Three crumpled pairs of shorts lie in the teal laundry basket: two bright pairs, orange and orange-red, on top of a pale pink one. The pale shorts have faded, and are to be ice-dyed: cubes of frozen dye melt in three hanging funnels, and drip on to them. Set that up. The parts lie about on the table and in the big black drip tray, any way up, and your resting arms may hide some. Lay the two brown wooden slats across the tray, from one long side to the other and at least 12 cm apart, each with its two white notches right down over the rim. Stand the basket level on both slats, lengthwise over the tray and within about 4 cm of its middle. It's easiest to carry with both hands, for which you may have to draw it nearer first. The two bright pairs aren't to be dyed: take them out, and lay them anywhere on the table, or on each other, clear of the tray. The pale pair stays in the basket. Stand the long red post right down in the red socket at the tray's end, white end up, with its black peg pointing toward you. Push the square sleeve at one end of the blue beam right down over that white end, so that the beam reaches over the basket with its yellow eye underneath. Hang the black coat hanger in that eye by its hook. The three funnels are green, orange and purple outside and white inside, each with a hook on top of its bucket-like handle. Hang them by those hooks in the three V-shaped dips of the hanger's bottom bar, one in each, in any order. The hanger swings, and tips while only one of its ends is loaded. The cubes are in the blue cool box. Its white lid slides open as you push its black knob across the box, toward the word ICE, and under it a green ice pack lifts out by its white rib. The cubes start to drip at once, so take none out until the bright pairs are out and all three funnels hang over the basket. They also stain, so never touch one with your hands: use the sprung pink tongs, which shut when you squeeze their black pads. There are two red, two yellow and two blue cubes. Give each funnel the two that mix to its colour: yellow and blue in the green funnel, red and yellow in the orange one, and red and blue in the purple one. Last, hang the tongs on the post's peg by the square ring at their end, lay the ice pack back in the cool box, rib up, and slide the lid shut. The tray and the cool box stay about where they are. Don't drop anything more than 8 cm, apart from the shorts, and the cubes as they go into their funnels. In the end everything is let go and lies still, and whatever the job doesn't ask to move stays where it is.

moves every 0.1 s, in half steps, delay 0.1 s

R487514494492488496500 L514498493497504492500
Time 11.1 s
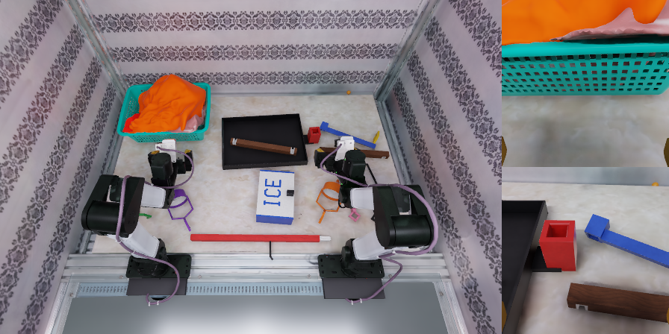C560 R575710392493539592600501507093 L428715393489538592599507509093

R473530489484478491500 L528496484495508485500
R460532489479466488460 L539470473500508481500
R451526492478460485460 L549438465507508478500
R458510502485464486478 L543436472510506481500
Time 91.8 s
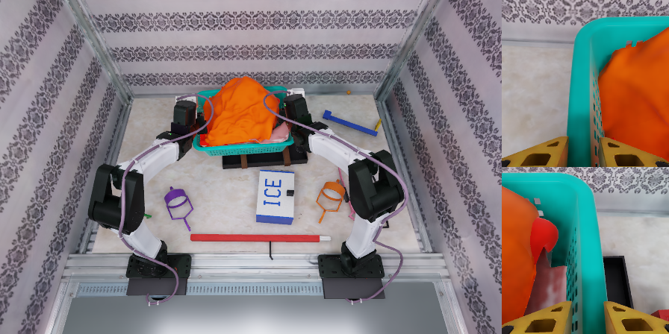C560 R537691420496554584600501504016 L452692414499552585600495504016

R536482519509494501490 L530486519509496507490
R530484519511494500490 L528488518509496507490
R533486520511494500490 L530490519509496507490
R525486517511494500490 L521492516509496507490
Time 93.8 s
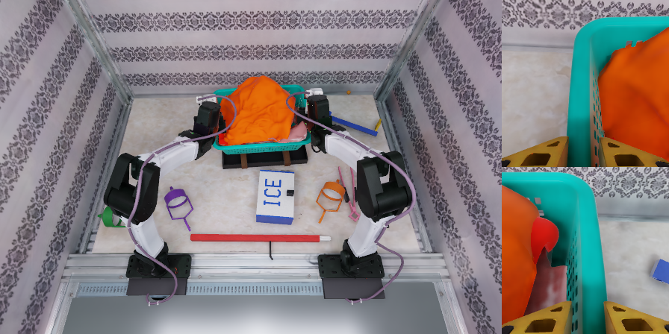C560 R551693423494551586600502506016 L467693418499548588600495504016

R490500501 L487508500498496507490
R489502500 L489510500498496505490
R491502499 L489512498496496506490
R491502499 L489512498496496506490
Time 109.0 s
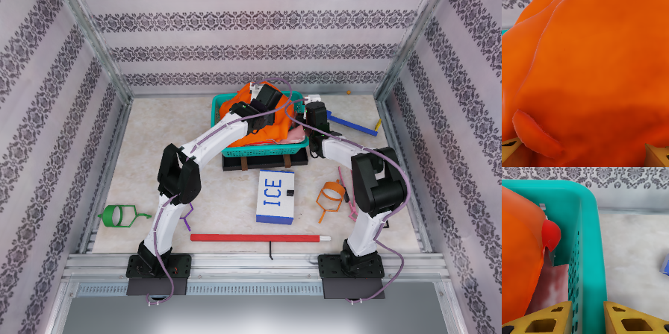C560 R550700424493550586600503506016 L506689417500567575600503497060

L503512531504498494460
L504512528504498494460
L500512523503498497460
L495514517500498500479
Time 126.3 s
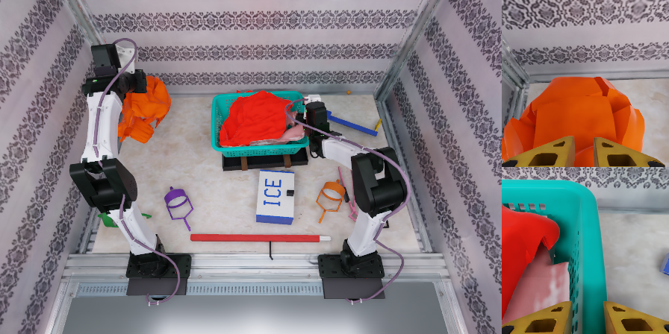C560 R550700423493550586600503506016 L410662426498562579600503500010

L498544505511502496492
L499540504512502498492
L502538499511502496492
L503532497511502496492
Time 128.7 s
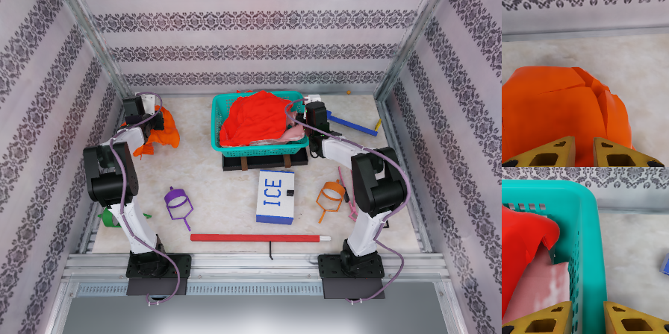C560 R550700423493550586600503506016 L409706429498559581600504500009

L508568476482502492492
L508566476482502492492
L508566474480502492492
L508566474480502492492
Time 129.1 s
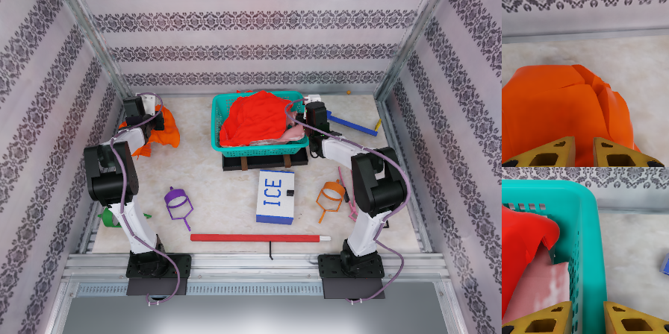C560 R550700423493550586600503506016 L409707429498558581600504500009

L508564474480502492492
L508562476482502492492
L508558476482502492492
L508556476482502492492
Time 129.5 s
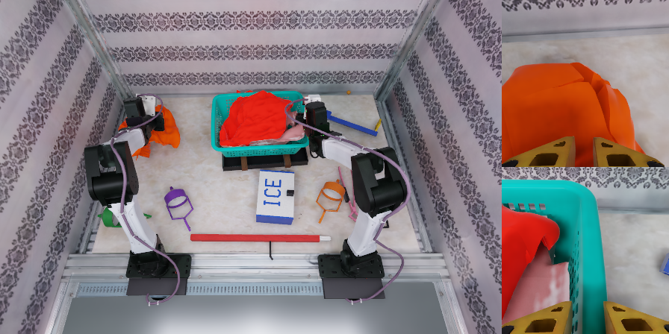C560 R550700423493550586600503506016 L409707429498558582600504500009

L508556476480502492492
L508556476480502492492
L523554475480502492492
L534554475480502492492
L543552476480502492492
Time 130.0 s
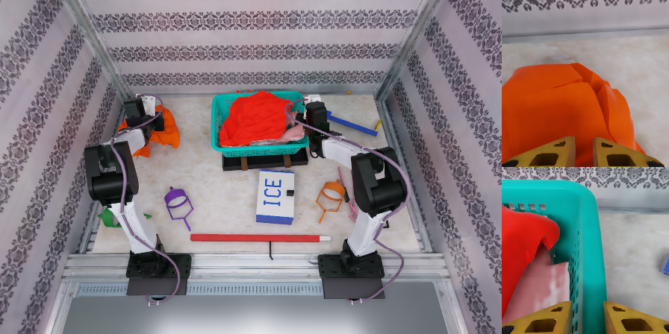C560 R550700423493550586600503506016 L409707429498558582600504500009

L538552476480500492492
L542552474480500490492
L544550474480500490492
L546550473480500490492
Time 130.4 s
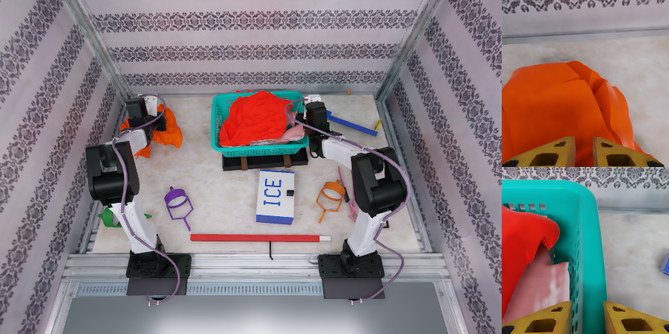C560 R550700423493550586600503506016 L411707429498557582600504500009

L543550472478500493492
L543550472478500493493
L541550471478502493493
L534550469479502495493
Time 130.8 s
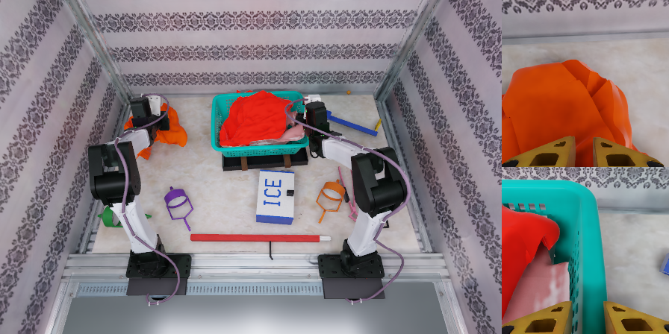C560 R550700423493550586600503506016 L414707430499557582600503500009

L523548470480500497493
L512538474480498497493
L512530479484498497493
L512528481484500497493
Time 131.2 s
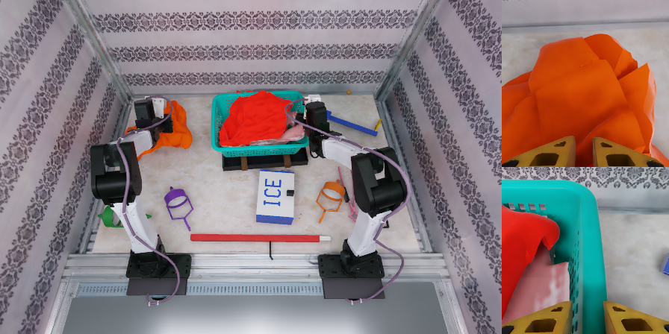C560 R550700423493550586600503506016 L416710428500559580600501499009

L512526481485500499493
L510526481485500499493
L510526481485500499493
L510526481485500501493
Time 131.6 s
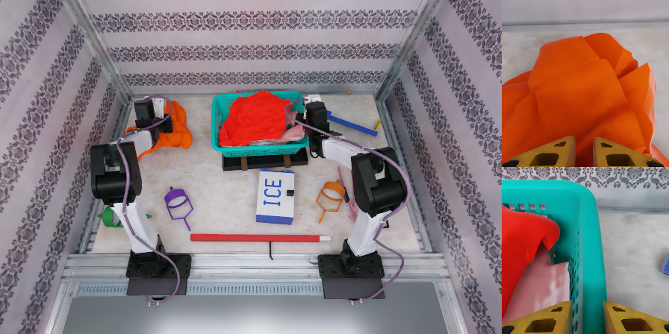C560 R550700423493550586600503506016 L416710428500560580600500500009

L511524483487500500540
L511524483487500500540
L509522484487502500540
L499500496496500501519
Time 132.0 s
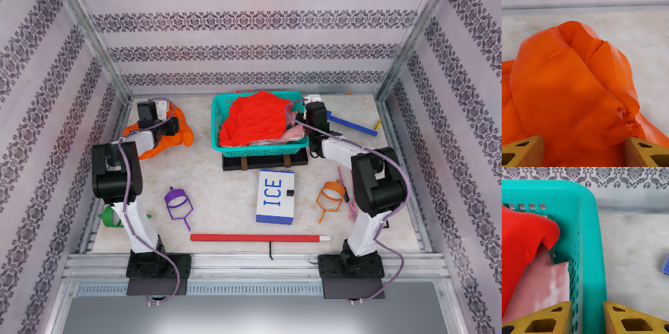C560 R550700423493550586600503506016 L419714426501565576600500499053

L494492500500498500512
L494494500
L495486485496498499500
L497476469489500500500
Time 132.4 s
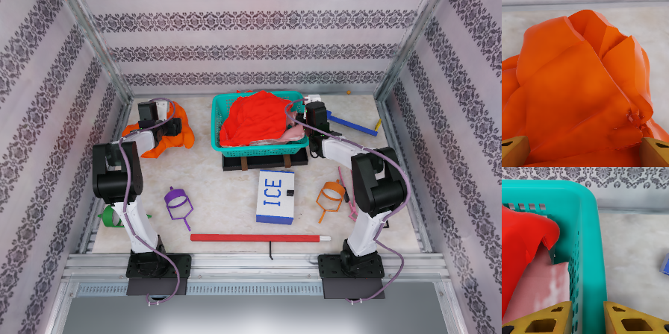C560 R550700423493550586600503506016 L419714426501565576600500499064

L496456459491500499500
L495434457
L495410462
L496388470511498500500
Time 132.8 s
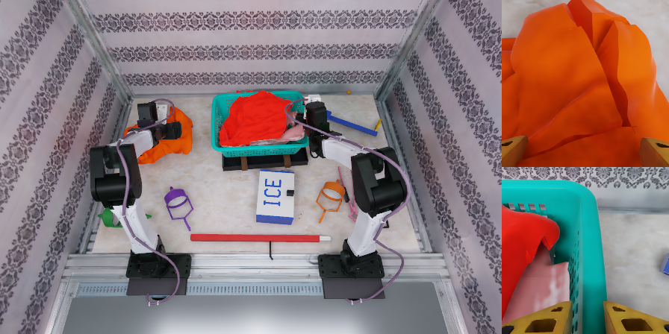C560 R550700423493550586600503506016 L419715419502573568600499499064

L495374474513492502500
L494374472511486500500
L521384493511486500496
L547386517515486499500
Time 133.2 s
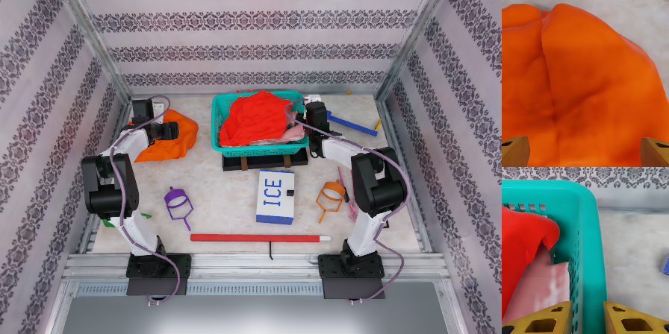C560 R550700423493550586600503506016 L420706411499577563600499503063

L567392533516490498500
L573404531516490498500
L570420528512486498500
L568438525506486500500
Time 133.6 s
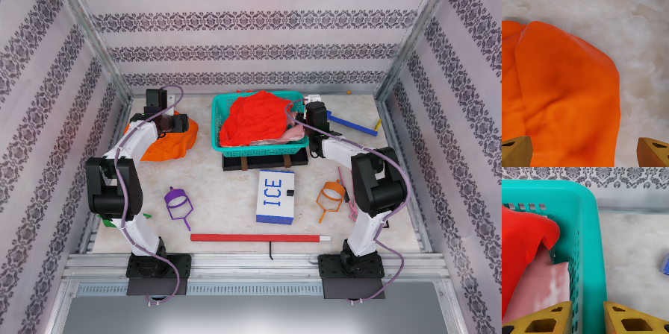C560 R550700423493550586600503506016 L432698413499577563600499502061

L569440522506486498500
L568436518508486499500
L566428513510486499500
L542432517514486497500
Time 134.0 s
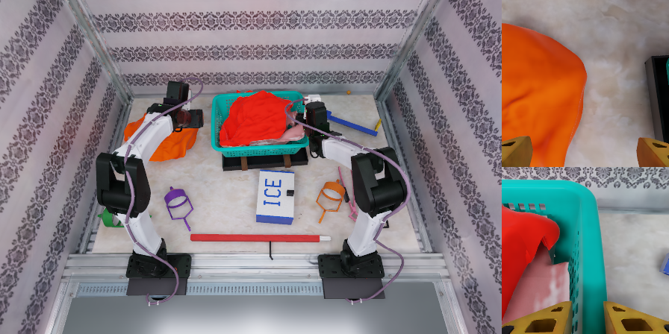C560 R550700423493550586600503506016 L448694413497580560600501504061

L542432517516488497500
L548434515516490497500
L563428516518492496500
L553432517519494493500
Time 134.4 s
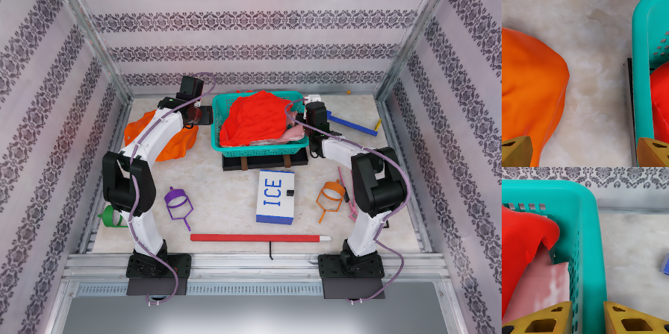C560 R550700423493550586600503506016 L457689413496580560600501505061

L556436514519494493500
L557440512517492494500
L570438513519494493500
L558442513518494491500
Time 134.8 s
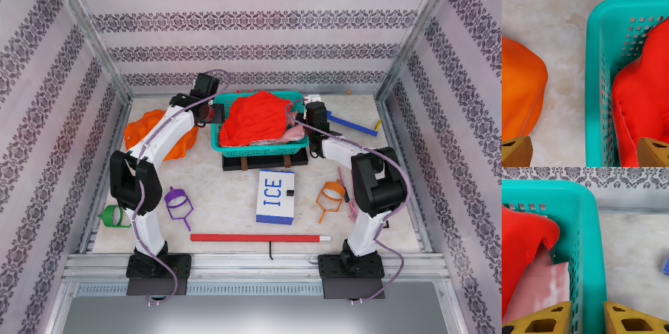C560 R550700423493550586600503506016 L467686411497579561600501503061

L558448509516494492500
L560454508514492493500
L572458506514494493500
L560460506514494493500
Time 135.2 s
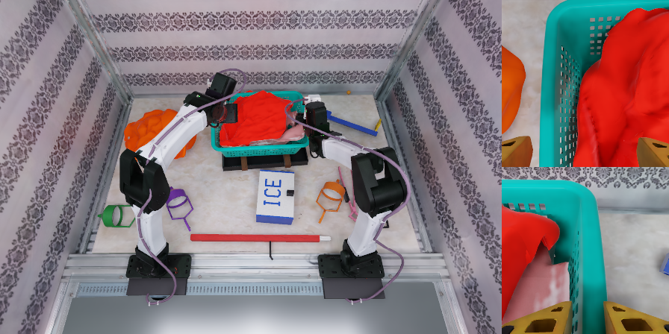C560 R550700423493550586600503506016 L478685410499579561600500502061

L554468502513494493500
L544470505513490493500
L543470508513490493500
L543472508513490493500
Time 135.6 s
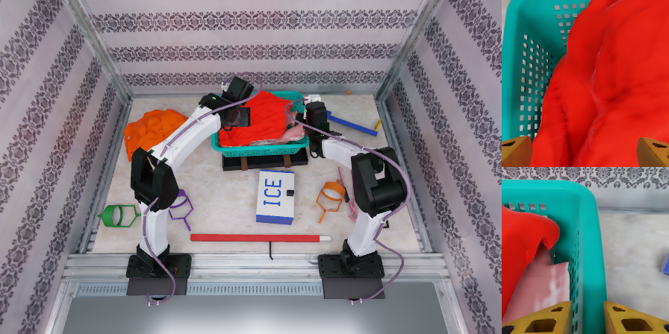C560 R550700423493550586600503506016 L487686407498580560600501501061

L531468510513492493500
L523466511513490495500
L517466513513490495500
L519466512515492495500
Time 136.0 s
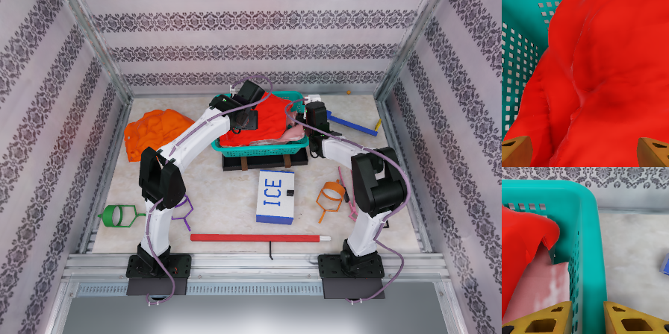C560 R550700423493550586600503506016 L492687405497581559600502502061

L519470512514492493500
L519470512514492493500
L518470515513492493500
L519470517513492493500
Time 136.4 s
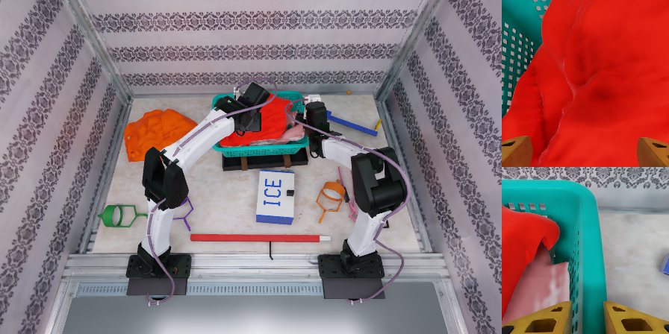C560 R550700423493550586600503506016 L494689403496581558600503503061

L517466517514494493500
L510464518514494493500
L507462519514494493500
L505462520516494492500
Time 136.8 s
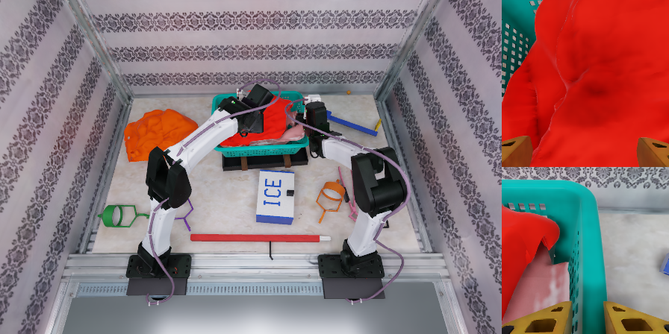C560 R550700423493550586600503506016 L496689403495582558600504503061

L505460521516494492500
L505462521516494492500
L507464521514496491500
L508470516512496492500
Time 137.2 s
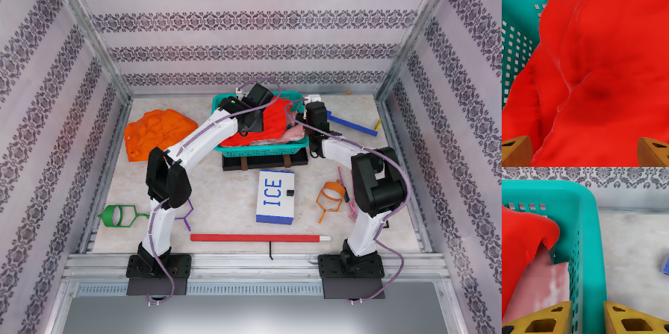C560 R550700423493550586600503506016 L495687404494580559600503505061

L507478514510498492500
L505486509507500495500
L504490505
L501494502
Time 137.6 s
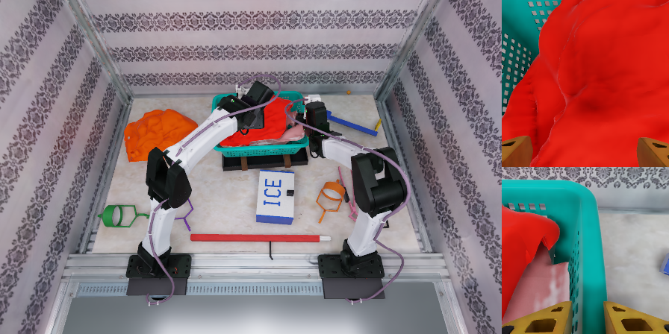C560 R550700423493550586600503506016 L496685405496578562600500506061

L500496500
hold
hold
hold
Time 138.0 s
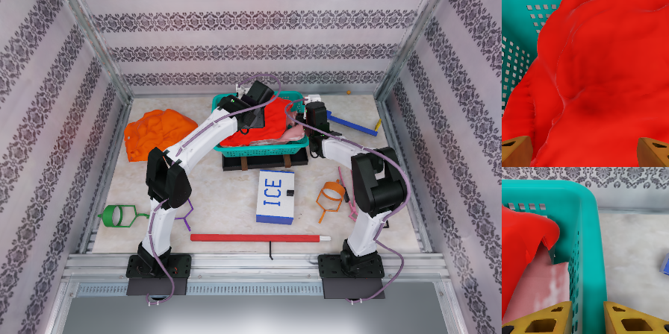C560 R550700423493550586600503506016 L497685406496578563600500506061

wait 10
L501514515
L503530531502502499500
L501546544
L501566551498500501500
L495578551
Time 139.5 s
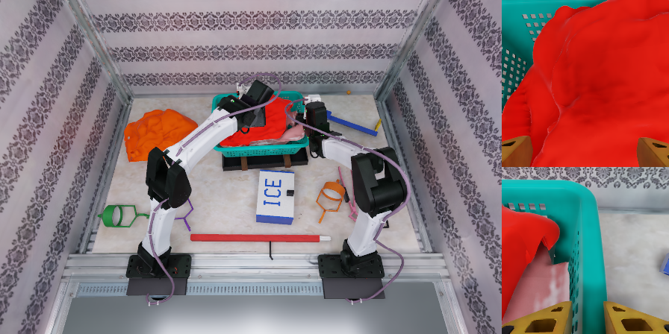C560 R550700424493550586600503506016 L497685409498575566600499505061

L498586547492498503500
L502582542492500501500
L505576538494502500500
L505572538494502500500
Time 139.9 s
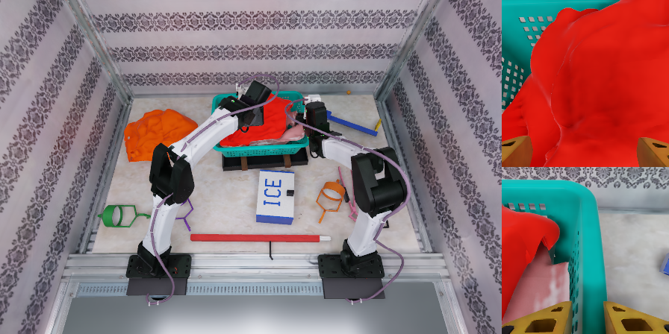C560 R550700424493550586600503506016 L496691414496576565600500506061

L502570535494500500500
L501568532494500500500
L502558525494500500500
L504552524
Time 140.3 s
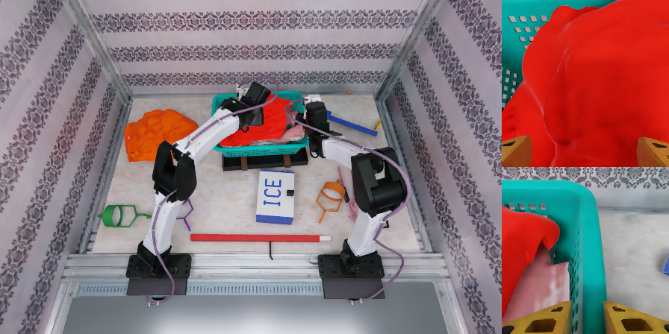C560 R550700424493550586600503506016 L496695417496576565600500506061

L504554524494502500500
L503558527494502500500
L501554527494500500500
L501548527
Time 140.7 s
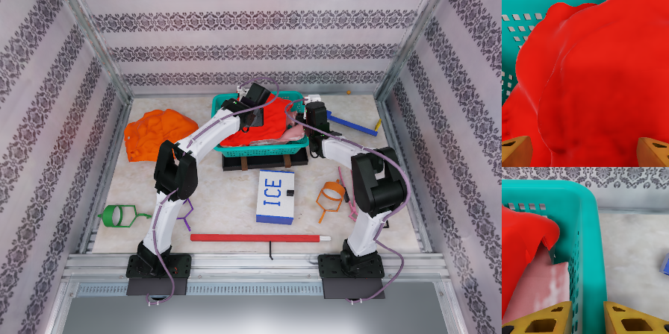C560 R550700424493550586600503506016 L496698418496576565600501505061

L502542523
L503536520
L502532518
L502532518
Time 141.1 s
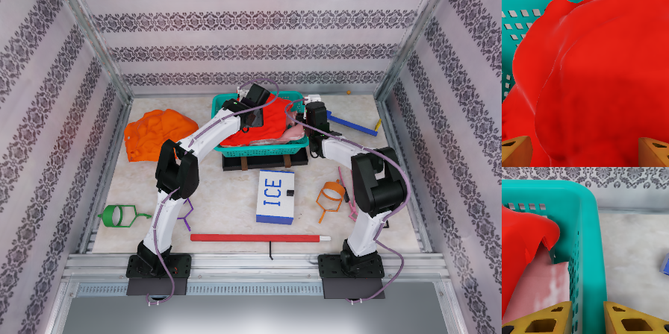C560 R550700424493550586600503506016 L496700419495577564600501505061

L502532518497500497460
L502532518497500497460
L501530515497500497460
L497524510496500499479
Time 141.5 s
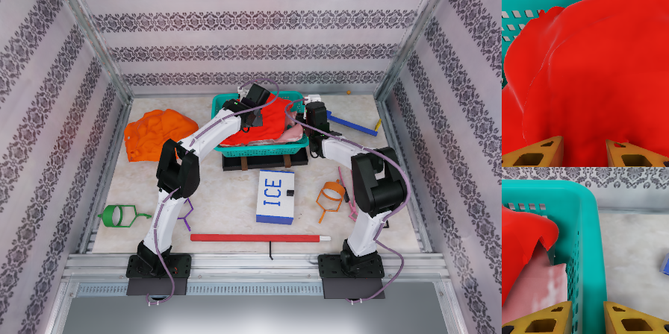C560 R550700423493550586600503506016 L497701420497577564600499505020

L494524508496498501481
L494522508496498501481
L494522508498498501481
L494522508
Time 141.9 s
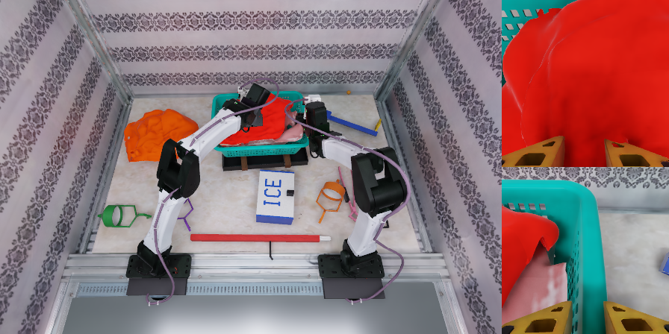C560 R550700423494550586600503506016 L497701420498577564600499504020

L494522508
L494522508
L494522508
L494522508
L494522508
L494522508
L494522508
L494522508
L494522508
L494522508
L486512496491498505490
L478504485485498512490
L477470489489498512490
L477436495498496511490
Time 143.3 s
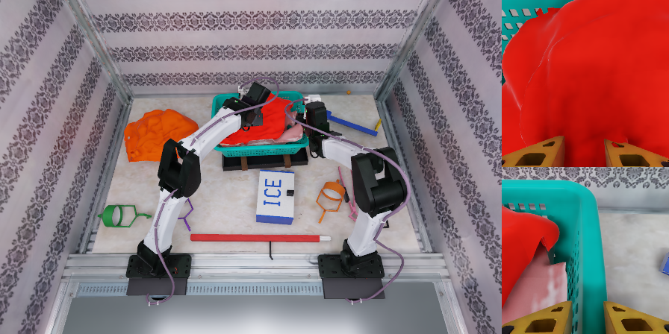C560 R550700423494550586600503506016 L497700420497579562600500504019

L480404503513496506490
L484386508524492502485
L481384500531492504486
L481366494537490502487
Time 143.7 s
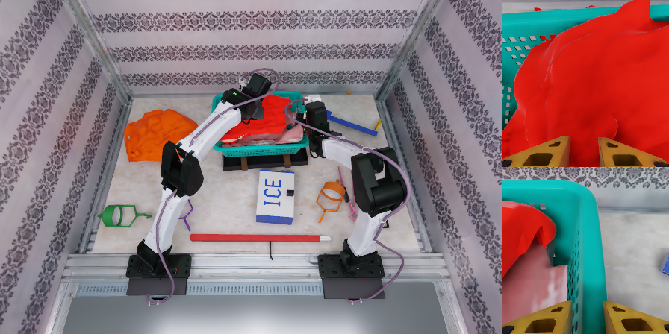C560 R550700423494550586600503506016 L498692421498577564600501502014

L483340481545490501487
L488346479542492498490
L488324472547494496490
L491354480540494494490
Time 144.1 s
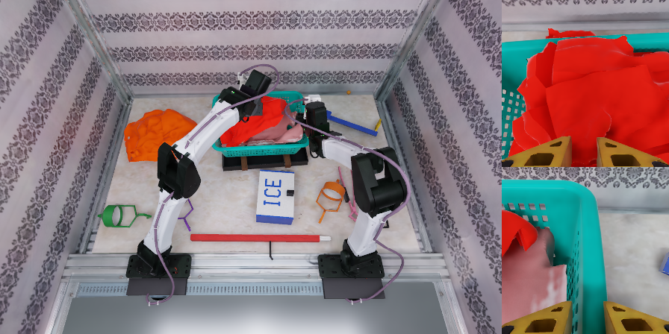C560 R550700423494550586600503506016 L496683421495571571600504504012

L492344471543494495490
L495328462549496493490
L497346463542498493490
L496328459546498492490
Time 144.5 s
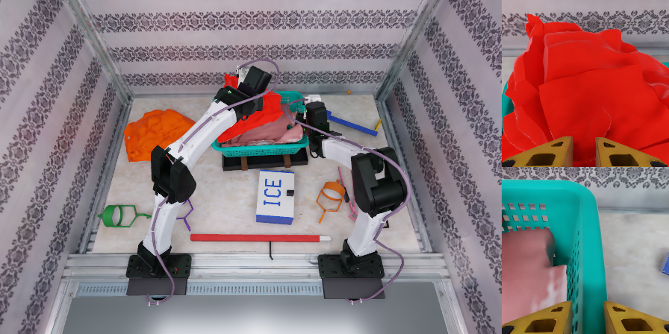C560 R550700423494550586600503506016 L496672419494562578600505504011

L493352469539496490490
L490346465544496493490
L491342463544496493490
L491358463540496492490
